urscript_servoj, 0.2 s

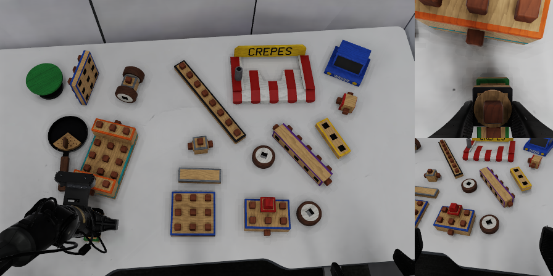R joints 1 -2 -27 10 65 -4, 101 -270 237, 84 17 -51, 15 -98 -9, 99. L joints -24 88 -33 11 25 -24, 245 217 43, 23 -3 -97, -14 -99 -1, 30. Camera 24 -13 940, 40 -2 -92, -6 -100 0
servoj([0.0151, -0.0267, -0.4753, 0.1676, 1.1328, -0.0747]) # right
rq_move(0) # right
servoj([-0.4154, 1.5384, -0.5709, 0.1956, 0.4336, -0.4271]) # left
rq_move(177) # left

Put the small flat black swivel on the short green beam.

servoj([-0.4158, 1.5457, -0.5666, 0.2013, 0.4151, -0.4377]) # left
rq_move(255) # left
